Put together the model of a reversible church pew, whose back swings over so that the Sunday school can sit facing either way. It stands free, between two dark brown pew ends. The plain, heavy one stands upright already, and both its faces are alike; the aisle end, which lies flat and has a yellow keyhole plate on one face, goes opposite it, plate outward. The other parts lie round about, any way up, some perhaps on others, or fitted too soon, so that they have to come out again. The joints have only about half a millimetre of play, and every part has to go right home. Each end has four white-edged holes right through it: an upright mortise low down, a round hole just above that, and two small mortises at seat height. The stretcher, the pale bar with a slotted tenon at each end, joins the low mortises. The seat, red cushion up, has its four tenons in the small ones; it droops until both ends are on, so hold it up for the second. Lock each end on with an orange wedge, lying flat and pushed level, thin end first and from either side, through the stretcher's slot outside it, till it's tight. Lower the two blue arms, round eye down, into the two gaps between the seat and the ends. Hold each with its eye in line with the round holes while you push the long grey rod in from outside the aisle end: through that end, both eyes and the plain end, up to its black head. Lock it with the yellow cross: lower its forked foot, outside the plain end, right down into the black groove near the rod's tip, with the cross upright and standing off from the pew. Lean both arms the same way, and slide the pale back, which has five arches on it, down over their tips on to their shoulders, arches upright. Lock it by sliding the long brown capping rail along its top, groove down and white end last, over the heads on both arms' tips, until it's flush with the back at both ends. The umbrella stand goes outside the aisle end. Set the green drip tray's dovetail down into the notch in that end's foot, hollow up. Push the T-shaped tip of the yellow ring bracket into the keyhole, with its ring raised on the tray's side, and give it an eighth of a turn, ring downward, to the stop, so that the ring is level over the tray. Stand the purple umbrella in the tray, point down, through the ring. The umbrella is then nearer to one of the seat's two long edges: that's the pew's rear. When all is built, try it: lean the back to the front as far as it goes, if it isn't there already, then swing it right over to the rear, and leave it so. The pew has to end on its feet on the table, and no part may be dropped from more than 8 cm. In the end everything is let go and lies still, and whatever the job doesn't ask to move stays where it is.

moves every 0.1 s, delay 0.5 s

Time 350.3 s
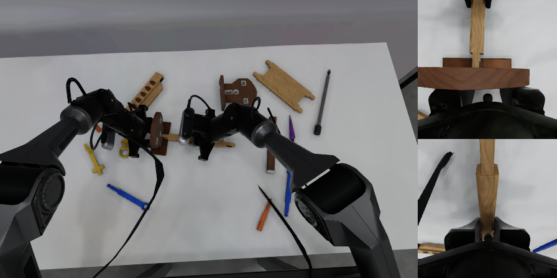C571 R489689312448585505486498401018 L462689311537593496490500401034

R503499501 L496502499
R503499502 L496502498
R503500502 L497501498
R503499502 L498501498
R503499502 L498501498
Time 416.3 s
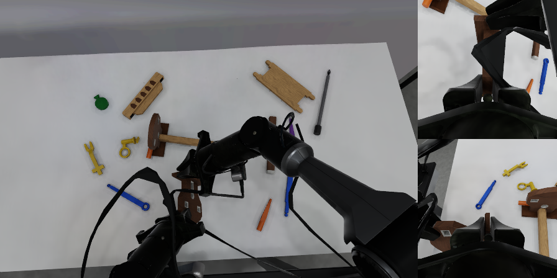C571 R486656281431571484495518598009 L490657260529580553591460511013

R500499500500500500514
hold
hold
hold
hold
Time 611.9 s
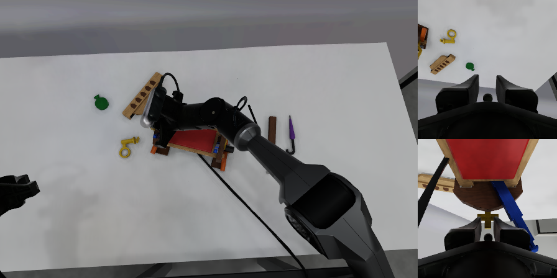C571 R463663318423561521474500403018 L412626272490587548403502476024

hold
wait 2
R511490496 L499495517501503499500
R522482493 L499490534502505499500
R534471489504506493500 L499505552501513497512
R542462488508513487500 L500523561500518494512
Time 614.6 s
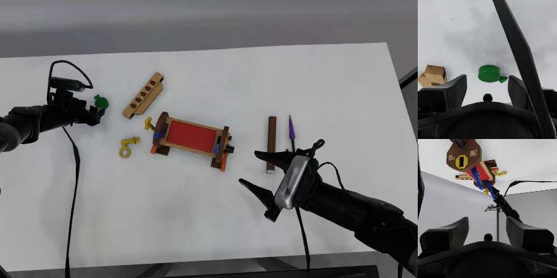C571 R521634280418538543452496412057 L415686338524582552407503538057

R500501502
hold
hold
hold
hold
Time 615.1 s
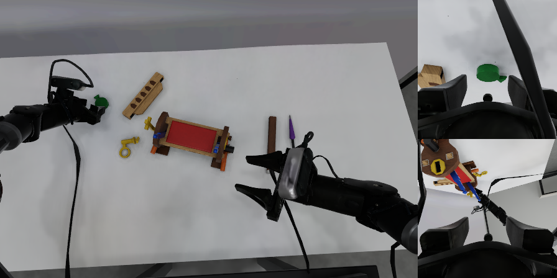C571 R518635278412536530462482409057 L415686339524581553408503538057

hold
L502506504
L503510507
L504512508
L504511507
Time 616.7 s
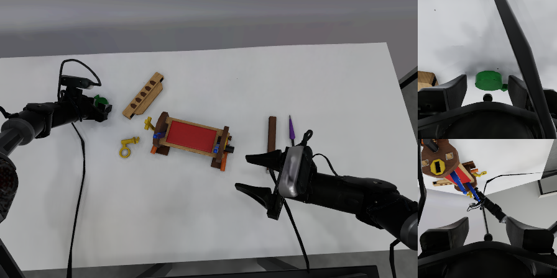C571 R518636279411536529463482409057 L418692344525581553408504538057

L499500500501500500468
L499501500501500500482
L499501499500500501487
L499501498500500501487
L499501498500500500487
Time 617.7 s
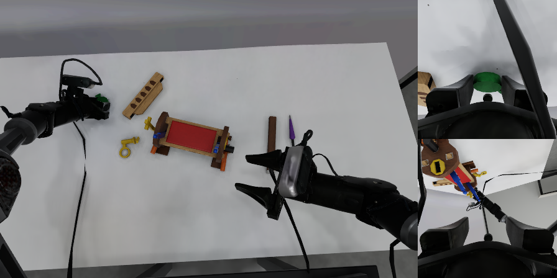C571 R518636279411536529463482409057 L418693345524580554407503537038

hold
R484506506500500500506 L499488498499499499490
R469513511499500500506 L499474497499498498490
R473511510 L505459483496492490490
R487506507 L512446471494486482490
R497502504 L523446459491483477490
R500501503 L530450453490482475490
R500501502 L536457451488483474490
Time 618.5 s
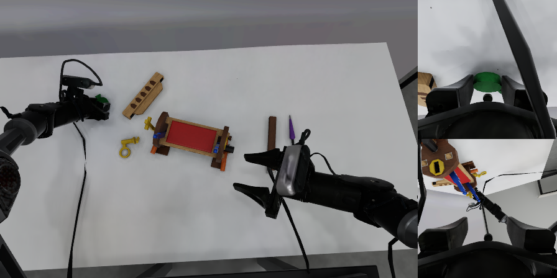C571 R514637280411536527464480409063 L418692343524581553407504537038

R500501502 L541460451488484474490
L547462453488485474490
L551463454488487474490
L554464457487489475490
L556465458487490475490
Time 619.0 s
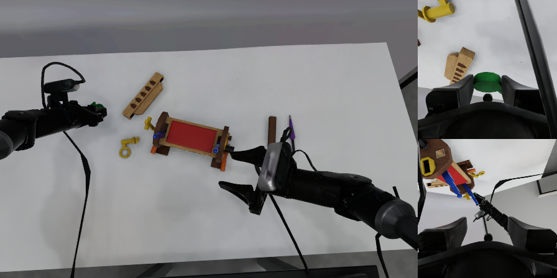C571 R511639281411536528464480409063 L424675328532580550405528516038

L559467461486492475490
L562469462486494475490
L565470466485496476490
L567470468484498476490
L569471471483500477490
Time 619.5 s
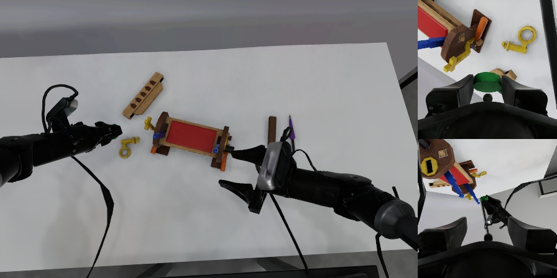C571 R511639281412537529462481409063 L445661306550575544421560486038

L570472473482501478490
L572474476481503479490
L573475478480504479490
L568479482481505482490
L561484485481505485490
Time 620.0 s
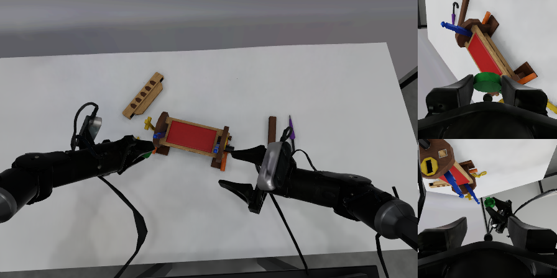C571 R511639281412537529462481409063 L468653293567566535442575468038

L540488491488503490490
L522490497494502494490
L510492501498501496490
L507492502499501497490
L506493501500501497490
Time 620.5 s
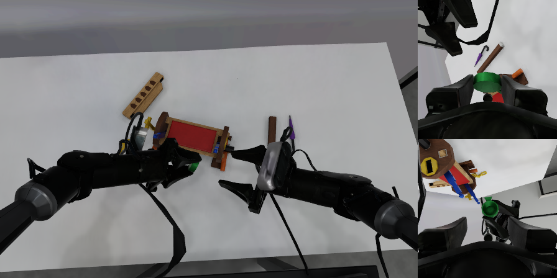C571 R511639281412537529462481409063 L499646283584553516462576448038

L506493501500502497490
L505494501500502497490
L504496500
L502498500
hold
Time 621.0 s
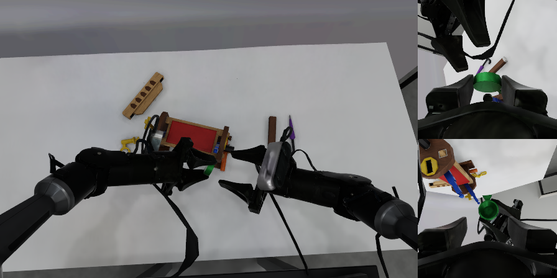C571 R511639281412537529462481409063 L503645282585550513464574444038

hold
hold
hold
R494503502501500501500
R489505504
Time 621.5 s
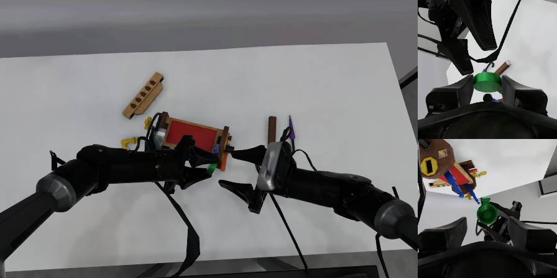C571 R511639281412537529462481409063 L504643282587548511465575444038

R487505505
R488503506
R490502506
R492502505
R492502505
R492502505
R492502505
R495501504
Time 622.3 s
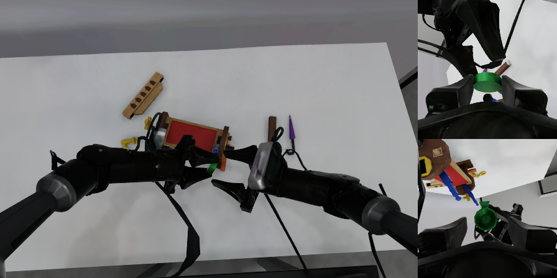C571 R507641282411536529463481409063 L504643282587548511465575444038

R498500503
R499500502
R499499502
R499499502501500501462
R500499502501500501462
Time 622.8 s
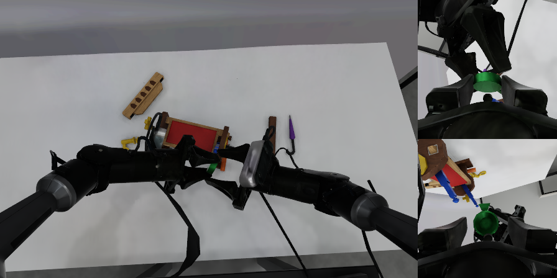C571 R503643283411536529463481409063 L504643282587548511465575444038

R500499502501500501476
R499498500500499501487
R499498500500499501488
R499498500500499501488
R499498499
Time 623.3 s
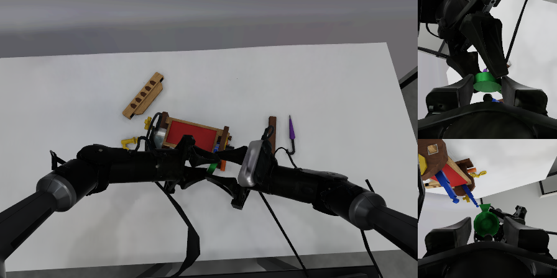C571 R503643284412536529462481409038 L504643282587548511465575444038

R499498499
R499498499
R499498499
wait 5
L500500499500500500516
L500500499500500500516
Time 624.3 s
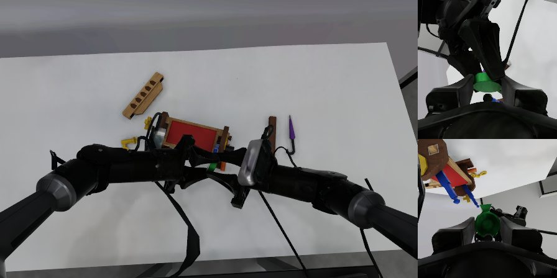C571 R503643284411536529463481409038 L504644283587548511466575444038

L500500500500500501511
hold
R501502500 L498501501
R502503500 L498501502
R502503501 L498501502
R502503501 L498501502
R501503500 L498501502
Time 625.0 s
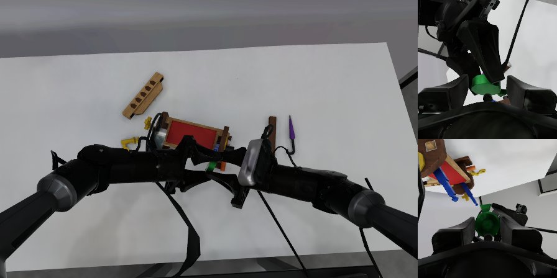C571 R503642284410534528464481409038 L505643282587548511466575444053

R501503500 L499500502
R501502500
hold
hold
hold
hold
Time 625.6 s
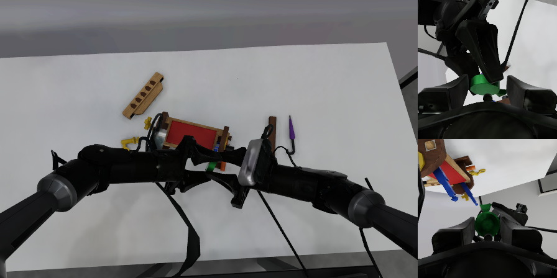C571 R503642284411535528464481409038 L504644282587549511465575443053

hold
R511493496495513500490 L487492498
R521486492489525501490 L474485497
R531491492482534502490 L461477496506500503500
R536500496477537503490 L455472492511501506500
R538512500474537503490 L446473492517500513500
R537518503473536504490 L440476493520500517500
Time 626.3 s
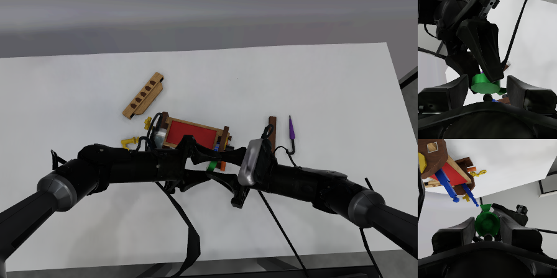C571 R504642283412536530461480410038 L504643282586549511465575444053

R534521506472536505490 L434482495520498522500
R532523507472535505490 L432487497519496524500
R528525509472534506490 L430491498517495527500
R524524511472534508490 L429494499515494529500
R519524515473534509490 L427497499512494531500
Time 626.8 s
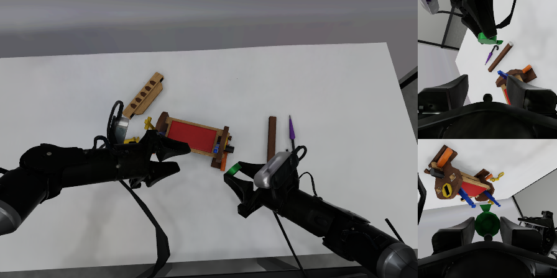C571 R516643281431548554428461443038 L486631284581554523459581458053

R517527516472534510490 L426496501511493532500
R515529517472534510490 L425497500509493533500
R514530518472534511490 L424498498506493534500
R511530519472533512490 L425503491502495535500
R509530520472534514490 L425507485499496537500
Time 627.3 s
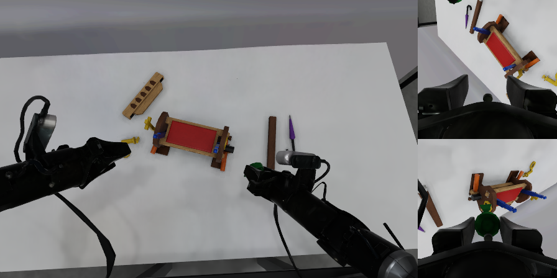C571 R529654284458569559417444507038 L454623283552572545429566477053

R506530521473533516490 L442514476497499532500
R503530521474532517490 L458519469495501528500
R500531522474531518490 L478518476495501516500
R498531523474531519490 L490512487496500508500
R494532524474531521490 L498507497
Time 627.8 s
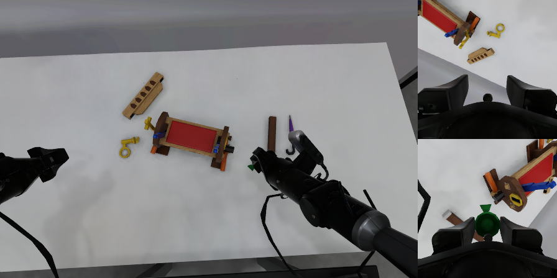C571 R534666292473585544443449564038 L423622280510584553407527475053

R491532525474530522490 L501505499
R486532523475528523490 L501505499
R483532521476526524490 L501505499
R487521511483517517490 L501504499
R492509504491508509490 L501503500
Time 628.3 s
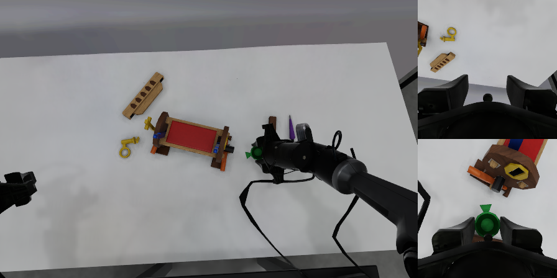C571 R534677300469591527485467593038 L412625272490587549403503475053

R496501501496503504490 L500502500
R497499501498501503490
R497499501
R498500500
hold
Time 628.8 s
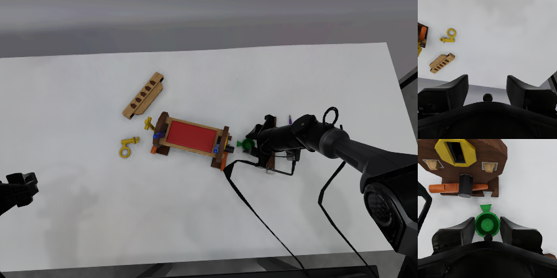C571 R530690308454588513523497597038 L412626272490587548403503475053

hold
hold
hold
hold
R495501502500501501490
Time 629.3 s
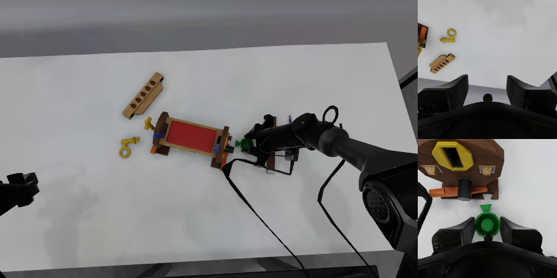C571 R529690308452587512524500597038 L412626272490587548403503475053

R491502503501501502490
R491501503
R491501502
R490501502502499501490
R490502503
R490502503
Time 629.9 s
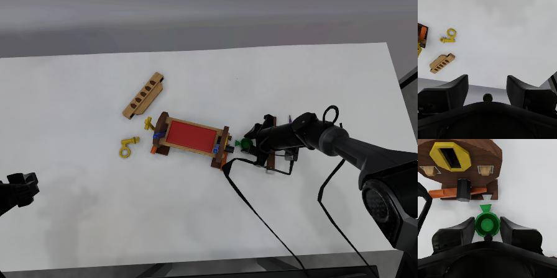C571 R528690309451586512526501597038 L412626272490587548403503475053

R491502503
R494501502
R496501502
R498500501
R499500501
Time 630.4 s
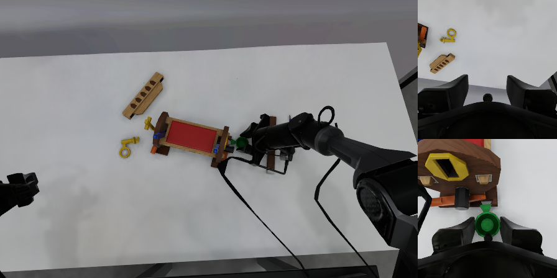C571 R525691310449585513526501597038 L412626272490587548403503475053

hold
hold
hold
hold
hold
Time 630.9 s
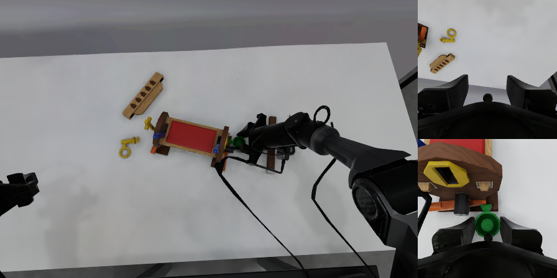C571 R523691310448585513525501597038 L412626272490587548403503475053

hold
hold
R500501500
R500501499
R500504499
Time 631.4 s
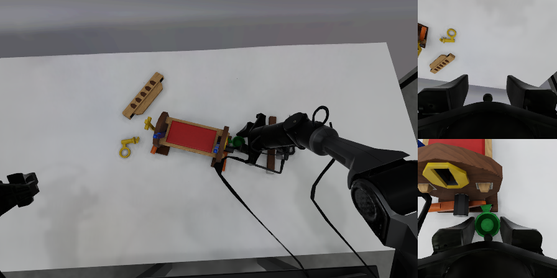C571 R523691310449585513526500597038 L412626272490587548403502475053

R500506499
R500508499
R500510499
R500508499
R499505499
R500504499
R500504499
R500504499
R500504499
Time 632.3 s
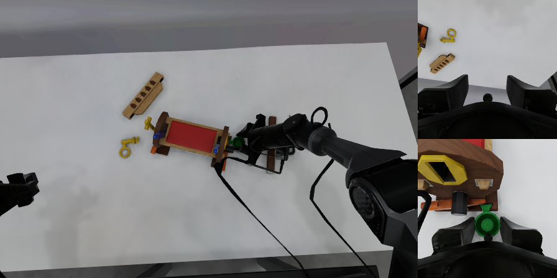C571 R523693310449585514526500597038 L412626272490587548403502475053

R500504499
R500503499
R500503499
R500503499
R500503499
R500503499
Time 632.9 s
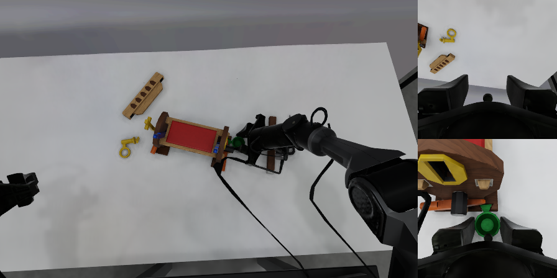C571 R523693310449585514525499597038 L412626272490587548403502475053

R500502499
R500502499
R500502499
R500502499
R500502499
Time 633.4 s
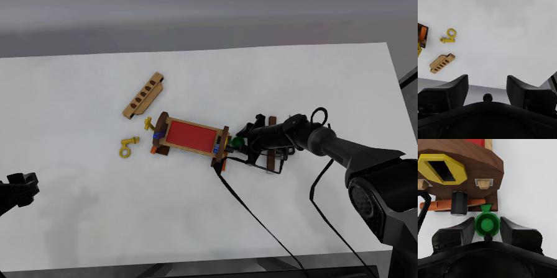C571 R523693310449585514525499597038 L412626272490587548403502475053

R500502499
R500502499
R500502499
R500502499499500500514
R500502499499500500512
R500501499499500500508
R501501497
R500501497
R500501497
R500501498
R500501498
R500501498
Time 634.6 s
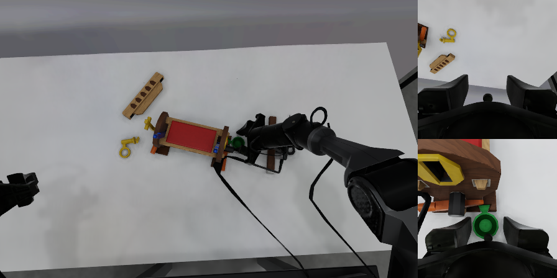C571 R523693311449585514526499597049 L412626272490587548403502475053

R500501498
R500500498
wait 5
R509487497 L505491506505491493500
R517474494 L510483512509483486500
R526456492508491497500 L518494522506475479500
R532437498518484495500 L524506531501472475500
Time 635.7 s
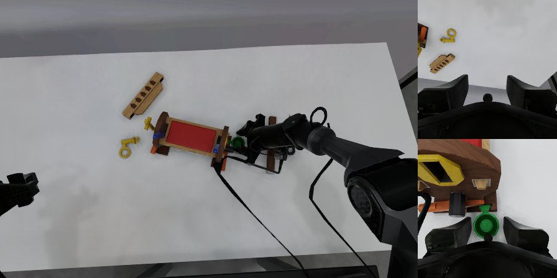C571 R523693311448585514527500596049 L412626272490587548403502475053

R537426501525477492500 L528524536494470474511
R541423501528474490500 L529536537489470475511
R545426498529473488500 L529543537487470478511
R547428495529473486500 L528547537486469481506
R548431493529474483500 L528550536486469484508
R549432492530474481500 L527552535487469486506
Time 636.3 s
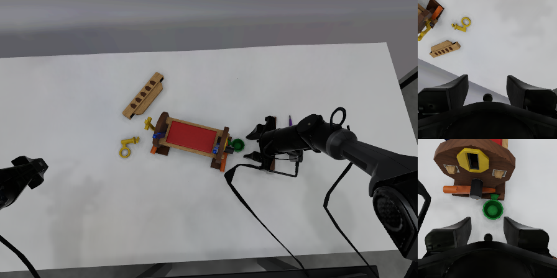C571 R531683305451586511513494599049 L418628278495588548416523450055

R550434490529475478500 L526554533488469489500
R550436488528475476500 L525555532488469490500
R550439486527476474500 L524556530489469492500
R549441485526477473500 L522557527490469494500
R548444482524477470500 L518551521492473496500
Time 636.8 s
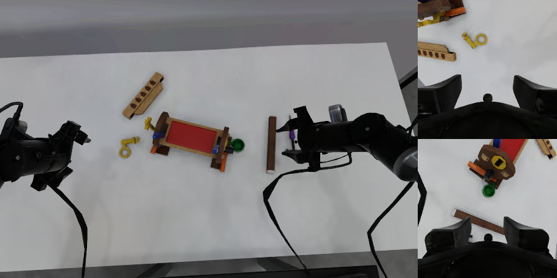C571 R549658301459588524470463588049 L429650291504596528454526415073

R548446480522478468500 L513544516493477497500
R545452475519478467500 L508525510496486498500
R543458471516479466500 L505508507499493499500
R535471467511479468500 L504498505
R527482464507480470500 L505495505
